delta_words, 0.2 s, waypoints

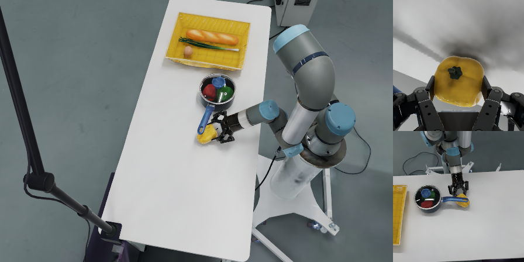R 62 1226 638, -74 67 2, 26 32 -91, 67. Camera 1266, 0 89 46, 100 0 0

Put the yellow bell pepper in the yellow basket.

R right 16 up 7 near 19 tipaway 0 close 40
